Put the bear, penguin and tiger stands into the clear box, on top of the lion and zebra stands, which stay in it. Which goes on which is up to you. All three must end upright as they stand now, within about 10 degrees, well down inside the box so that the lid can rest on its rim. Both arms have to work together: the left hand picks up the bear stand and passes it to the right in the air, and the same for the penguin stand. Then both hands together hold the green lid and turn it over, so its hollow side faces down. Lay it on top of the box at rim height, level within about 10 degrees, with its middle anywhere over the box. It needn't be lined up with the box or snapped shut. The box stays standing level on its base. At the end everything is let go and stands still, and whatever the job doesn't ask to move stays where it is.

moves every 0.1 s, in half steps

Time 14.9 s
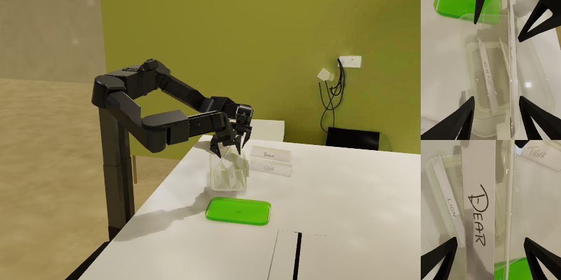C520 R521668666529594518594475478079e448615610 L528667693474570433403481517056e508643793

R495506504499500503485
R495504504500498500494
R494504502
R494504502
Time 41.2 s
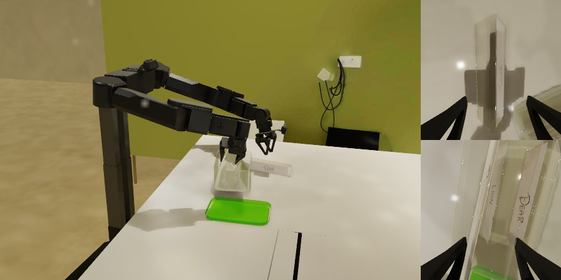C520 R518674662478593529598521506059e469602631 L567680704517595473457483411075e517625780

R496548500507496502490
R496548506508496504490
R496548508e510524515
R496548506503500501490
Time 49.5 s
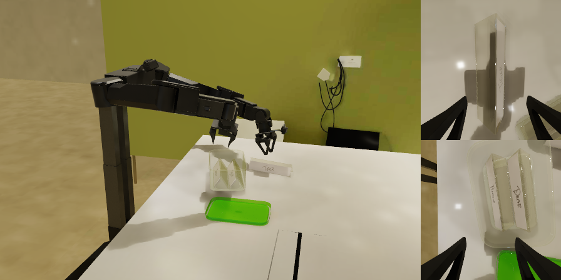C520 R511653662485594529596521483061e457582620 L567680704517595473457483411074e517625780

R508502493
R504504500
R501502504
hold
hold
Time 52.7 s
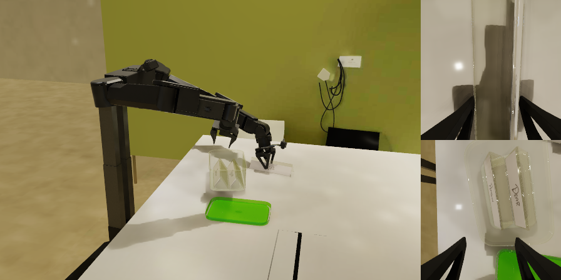C520 R512653661485594529596521482054e457582620 L568698704516594472456481412056e514634778

R504508475499516498475 L494466500
R504512460499524496488 L499438503
R499516447499526496500 L507412502e508474522
R495518446499524496500 L524396512498500494490e511464528
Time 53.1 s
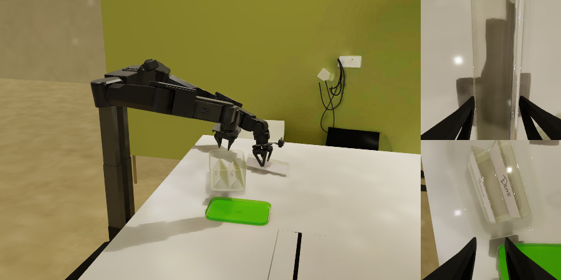C520 R514655654492595530592518466035e454583617 L563693704511596474456481412056e515632779

R496518455499522496500 L521386505495502491490
R496516461501522497500 L508388499495508491490
R497516456500524496500 L495394493495514493490
R493514469499516498500e473518474 L501422497495508493490
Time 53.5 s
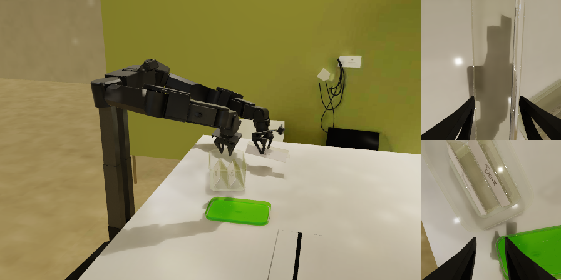C520 R515658646500596529586515451035e449585612 L562678704510595472451480415056e516626782

R492514467499518498500e471520473 L490432491497516493490
R501516461502526493500 L467436485498526494490
R494516455500522496500 L470436481497524493490e510452515
R494518445499526496500 L463448480497530493490e509452512
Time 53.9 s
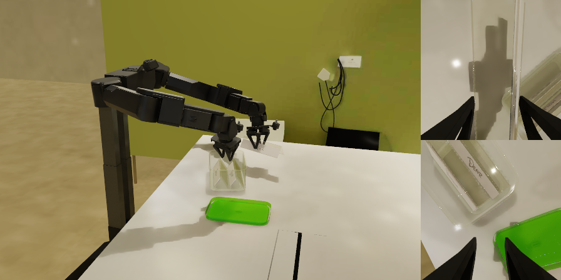C520 R517660639508596528577512438035e444587608 L554671699505595469438479424056e517623783

R502522442498534494500 L458462484501536491490
R493516460499522498500 L469474492499522496490
R490518457499520498500 L465476487499522496490
R500520449498530494500 L453476481499532496490e504468500
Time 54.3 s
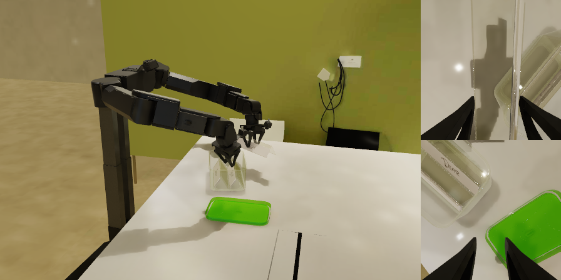C520 R519663630517595525564509423035e441589605 L545669695499595468424478438056e518620783

R492520456499522496500 L465478485499524496490e506462500
R490520450499522496500e468522478 L472472487501524491490
R499522447498530494500 L458468479498532494490
R494516462500522496500 L466472483499522496490
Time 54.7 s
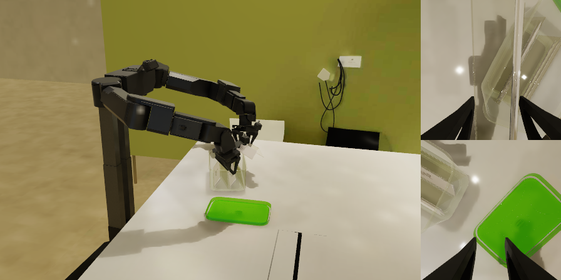C520 R520666621524595520549506413035e437592603 L537668692494595469414479453056e518617782

R493514453499522496500 L463474480499524496490e505464490
R500518442498532494500 L446472469498536494490e507458478
R494518455499522498500 L463472475499526492490
R493518452501522497500 L456472469498526494490
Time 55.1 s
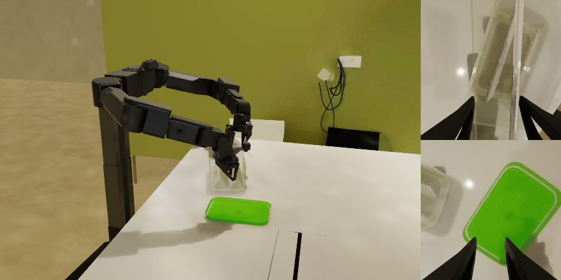C520 R520669613530594515535504406035e435593601 L528667689488595470407479469056e519613779

R502518437497534493500 L443476468499534496490
R496514448499526496500 L455476472499526496490e504462475
R491516448501524497500 L457474471496526495490e504458471
R503518435499536492500 L462474478499530492490
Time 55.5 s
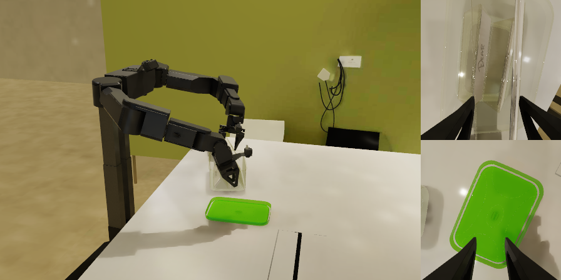C520 R522671604536593507516501401035e434595600 L519667684483595473403479487056e519610775

R500524421497542493500e483532489 L464490477498524494490
R495526423498540494500e484534491 L466506478499518496490
R498528426498536494500 L483512489499510496490e500486483
R498528437498530494500 L493512494499506496490e500482487
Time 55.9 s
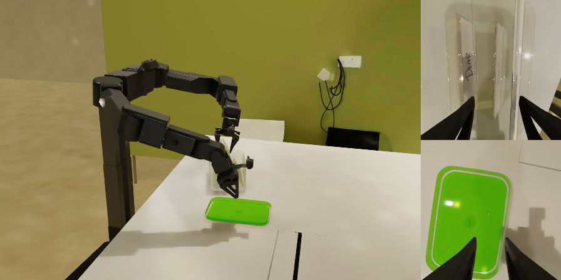C520 R523676590541591495490500401035e433600600 L514670682481594473402479497056e519610772

R498528449500526496500 L496510500503506497490
R497518474501514497500 L502490493
R500520489 L505486492
R501522497 L508486493
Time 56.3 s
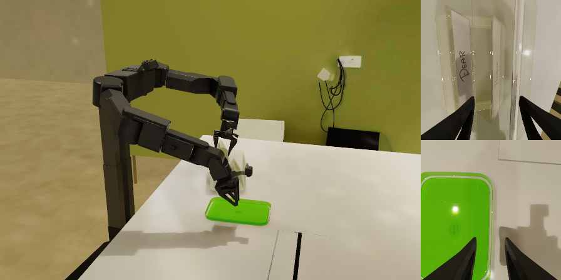C520 R523680585542590492481500402035e433603600 L512672682480595475402479499056e519610771

R499528498501502502500 L508488493
R497524497 L508490493
R501518497 L506490493e501476491
R499518498 L507490495e501474491
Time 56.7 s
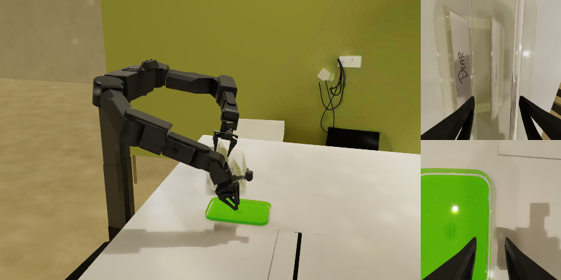C520 R523684584542591491480500402035e435605601 L512673682479594475402478499056e519609770

R497520499500502500500 L509486496
R497522499 L510482492
R498516501 L510482492
R497510499 L509486495
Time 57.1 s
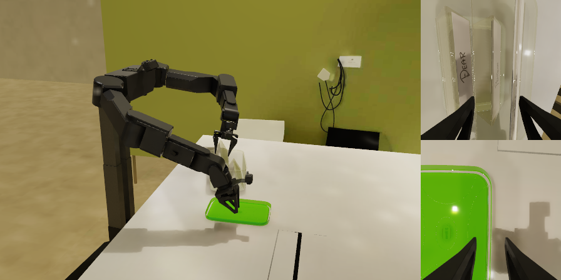C520 R523686584542591491479500402035e435606601 L513672681481595475402480499056e519608770

R499504498 L506492498
R499504498
R498504501
R499504503
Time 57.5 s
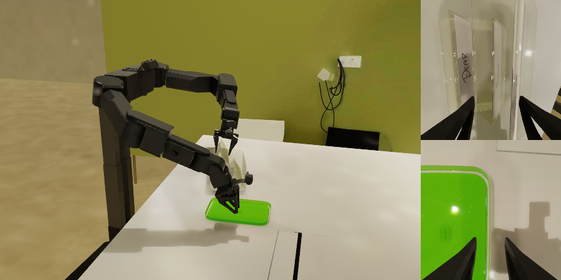C520 R523686584542591491479500402035e435607601 L513671681481595474402480499056e519607770

R499504503
hold
hold
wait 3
R498516501500502500500 L500516500
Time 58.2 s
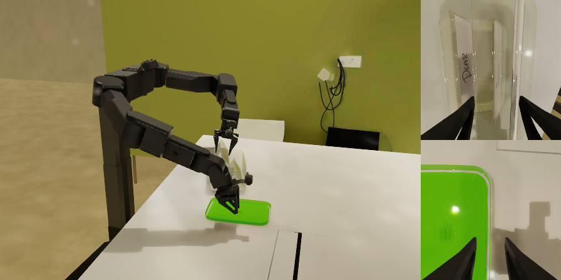C520 R523687584542590491479500402035e436607601 L513671681481595474402480499056e519607769

R497532503 L500532500
R494548507 L498558501
R496550501 L494574500
R496540495 L485584506504500505490
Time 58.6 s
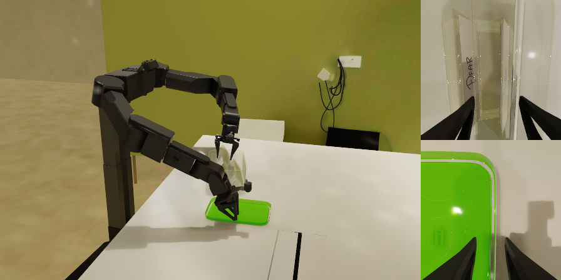C520 R523695586542590491479501402035e437611602 L514679680484595473401483500056e519610768

R496532491 L486576507504500505490
R499516492498502501494 L491554504
R499506492498502501494 L493544503e495538498
R497504497498502501489 L491532504e496532500
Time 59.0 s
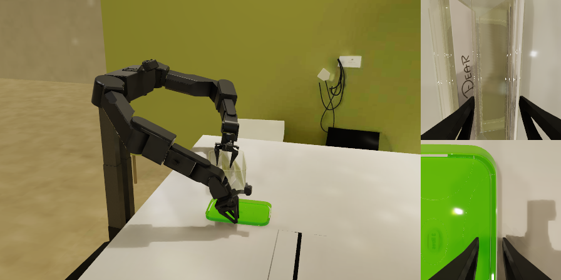C520 R523698585542590491478500402027e438613603 L514687680484595473401483500056e519615767

R496504495498502501493 L486522503502498506490
R495504498 L492510501
R495504498 L493508498
R495504498 L493508498
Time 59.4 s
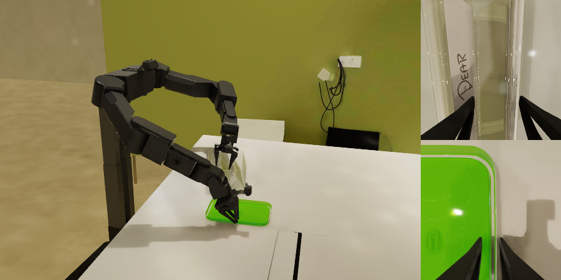C520 R523698585543590490478500403021e438613603 L514688680483595474402482499056e518617767

R495504498 L493508498
R495504498501500502493 L494508500500500504514
R495504498501500502493 L494508502501500502510
R497504497 L499504503500498500509
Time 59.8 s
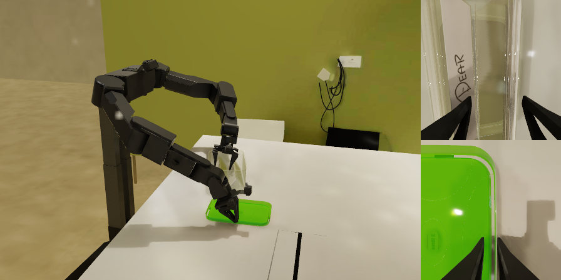C520 R523698585543590491478500402016e438613603 L513689680482595474402481499064e518618767

R497504497
R497504497 L496502501
R497504497
R497504497500500500485
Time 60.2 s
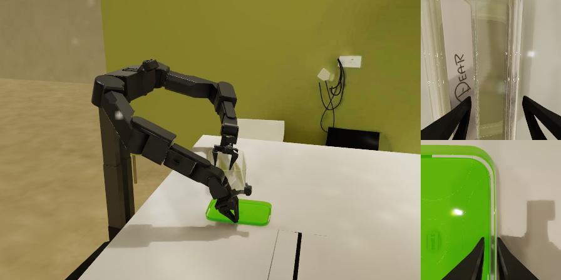C520 R523698585543590490478500402010e438613603 L513689680482595474402481499064e518618767

R497504499500500500485
R496504501
R500500504
R500500504
R500500506
R500500506 L500478500
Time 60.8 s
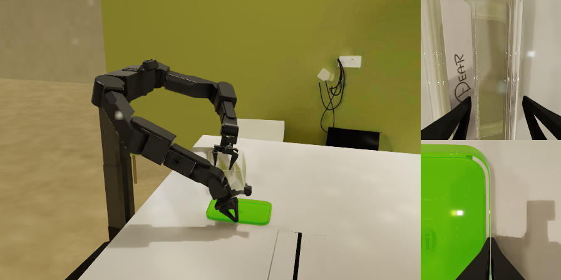C520 R523698585543590490478500402001e438613603 L513689680482595474402481498064e518617767

R500500506 L500456500
R502496506 L499430496
R501490504 L506412498
R501486504 L516406498
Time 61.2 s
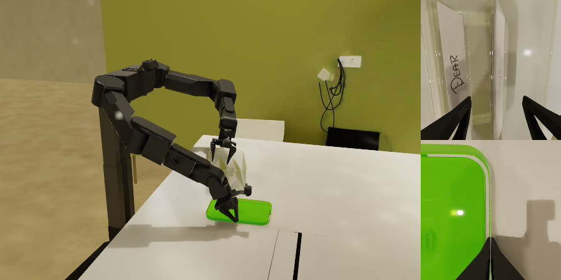C520 R523698585542590490478500403001e438613603 L511679680480595475402479499064e519613768

R502478506 L513410501495498498500
R504472505 L508416504
R505464502 L506412504495496498500
R507468502 L509434501495496498500
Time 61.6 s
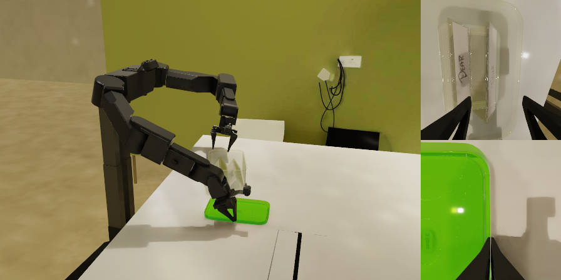C520 R521698586540591491478500402001e437612602 L511665679480594472402479497064e519607771

R511450500 L498456505486490503487
R515434499 L488472509478478510487
R517418500499500492500 L480476516474476512493
R515412501499502492500e470470483 L472494517476478515500
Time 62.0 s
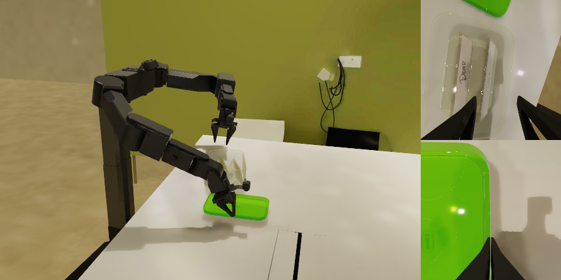C520 R520692585538592490477499403001e435609601 L510659679482587455405473485050e519608779

R512412510500500489500e465472481 L463502516477482517500
R513414519505502485500 L470496516476480515500
R507416525504500488500 L474492516475478514500
R508410527503502486500 L471494515475478514500
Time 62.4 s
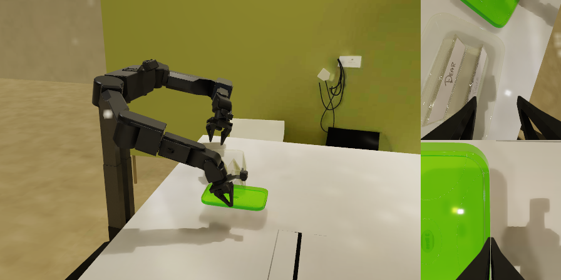C520 R518682587539591489474500404000e429605598 L506658681483575436412460476050e518617788

R507410531505502485500 L467496514476478515500
R506414532505500485500 L467496514476478515500
R502418533503502486500 L470494516476480515500e475564541
R499420537505504485500 L471494515476480515500e472566538
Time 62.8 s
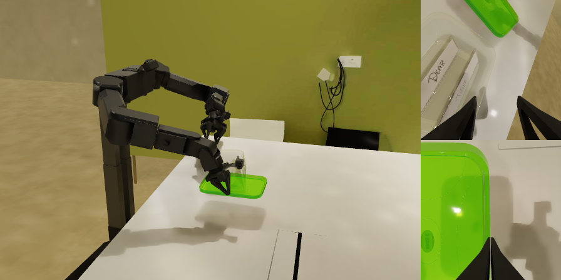C520 R515673592542590490469504405000e423602596 L501658682489560421421446470050e513629796

R495426544506504483500e459490488 L473494512475476514500
R493430545504504483500e459494488 L471494515477478513500
R489440551504504483500 L469492514476480515500
R480460555505504485500 L471496515476478515500
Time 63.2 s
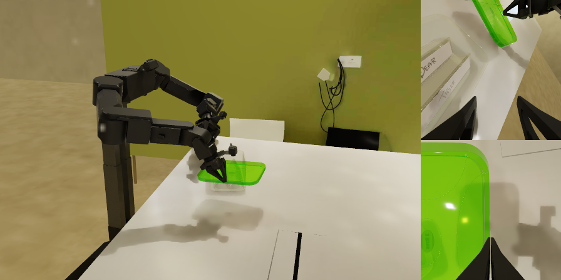C520 R512665599548587489463509407000e417601594 L497657683500544410433433468050e507642801

R477468560508502486500 L473496514476478515500
R476468556508504486500 L471496515476478515500
R478470555507506485500 L473494512475478514500
R476470556507504485500 L467494510476480515500
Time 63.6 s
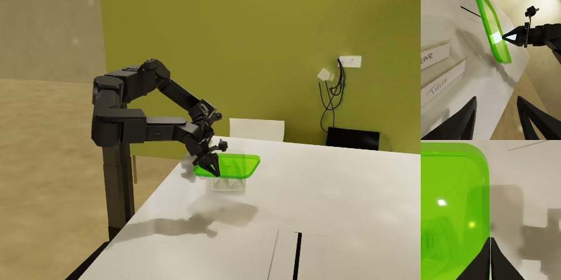C520 R507663608553584489458515411000e412602593 L493656686514527405445422469050e498655805

R475472558508504486500 L469494507476480515500e437574502
R478470555505506485500 L465490503474480516500e433576493
R478470555505504485500 L461488499472480517500
R476470556508504486500 L465486503473480514500
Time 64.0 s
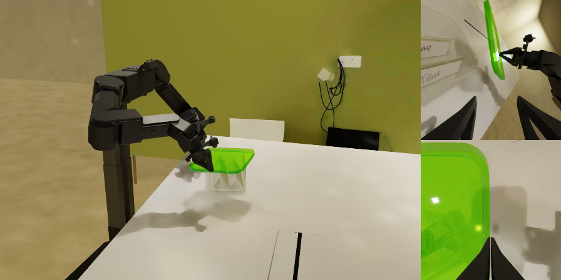C520 R501662618557581489452522415000e409606592 L489656687529513405458413475050e485668805

R479472546506504487500e482526498 L471486502473478512500
R486470542503502486500e487526499 L470488499473482514500
R493472528502502489500 L477492496483490511500
R500472523503498490500 L493492486493496505500
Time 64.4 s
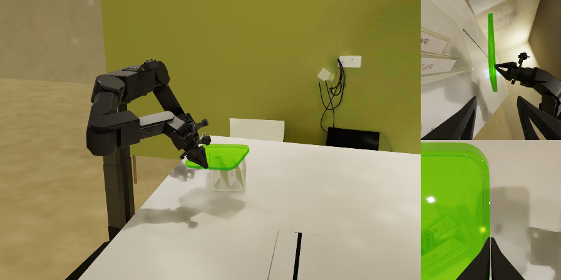C520 R497662623560579489450526417000e407610592 L484656688539503408468407483050e474677803

R506474515501498491500 L505488479
R501480515502500493500 L508488476494500500500
R503478514502500493500 L511494477
R503476514502498493500 L516502479
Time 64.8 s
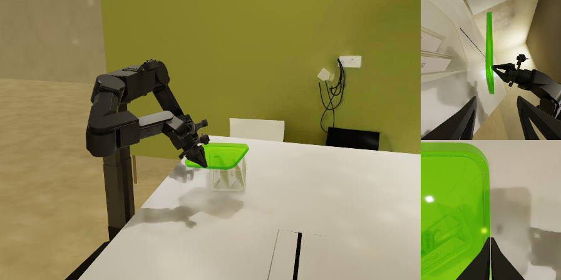C520 R496662624560579488449527418000e407611592 L484655685539502408469406485050e474678800

R504476511502498493500 L513498478497496499500e501508474
R502478512502500493500 L515492477e500508472
R504478509500500494500 L511494479
R506476511500498494500 L510498486
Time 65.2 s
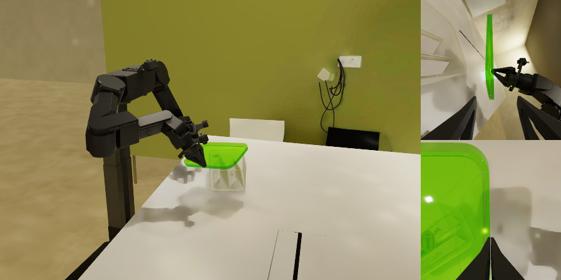C520 R495661625560579488448527419000e406611592 L485655682541500409469406486050e473680797

R507476508499498492500 L507498491
R510476509499496492500 L508496493
R508478510500496494500 L505494492
R509478507500498494500 L506496493
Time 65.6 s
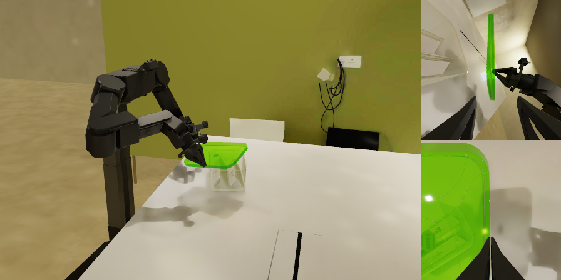C520 R495661625561578488449527418000e406611592 L485655682541501409470406486050e473680797

R508480504 L506494493
R506486504 L506496493
R503492503 L504494494
R504494500
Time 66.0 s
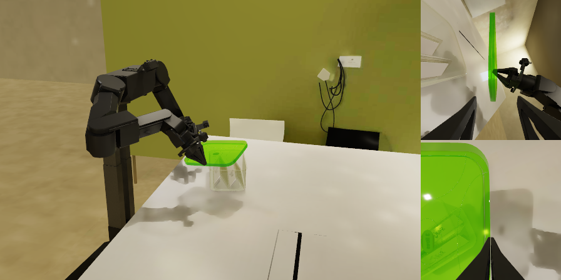C520 R495660626562578489450528418000e406611592 L486654681541500409469406486050e474680796

R504494500
R504494499
R504496500
hold
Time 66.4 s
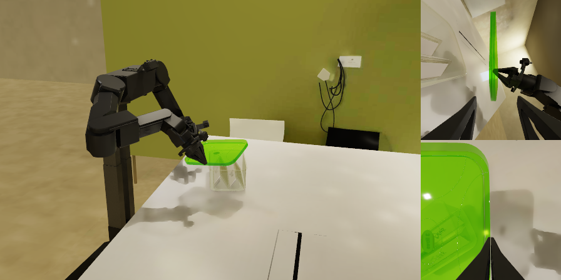C520 R496659626563577489450528418000e406611592 L486654681541500409469406486050e474680796

hold
hold
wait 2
L509502484
L516502468
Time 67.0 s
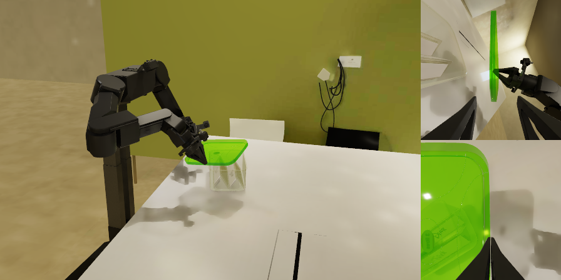C520 R496659626563577489450528418000e407611592 L487655679541500409469406486050e474680794

L525502452497500499500
L527504447
L527512453500500500500
L521508460497500499500
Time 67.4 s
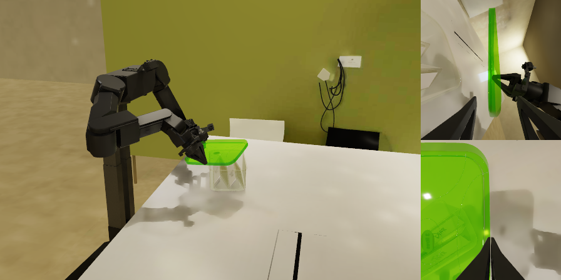C520 R496659626563577489450528418001e407611592 L492654670541497409468406489050e477680786

L512508481500498500482
L504508494503500501482
L498502501500500500492
Le492504501
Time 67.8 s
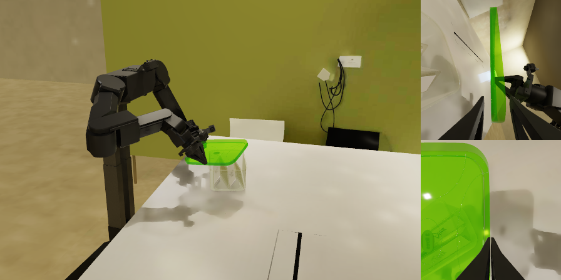C520 R496659626563577489450529418001e407611592 L493655668541497409467406488032e478680784

L498504501
L496504501
L496506501501500502468
L498504501500502500468
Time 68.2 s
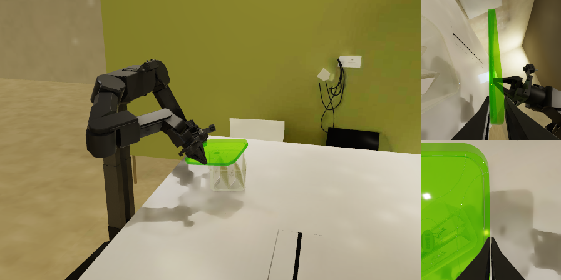C520 R496659626563577489450528418001e407611592 L494654668541497409467406489016e478680784

L498502501500502500483
L498502501500500500487
L499502503500500500487
L496502501500500500487
R497498499505500492500 L496494501505502492490
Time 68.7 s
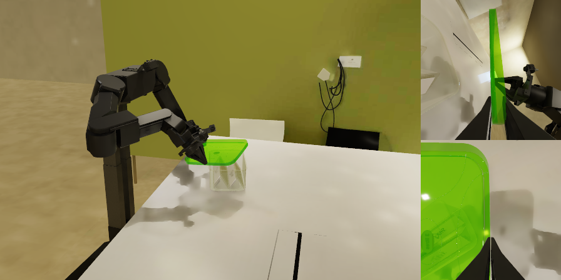C520 R496658626564576489451529418001e405612592 L494654668542497409466407488014e478679784

R496496500510502481500 L496486500510502481490
R488500496516504475500e436544500 L487478494513506472490
R484498497517504470500e426548502 L482470492515510465490
R484496502515504467500 L483468494516512464490
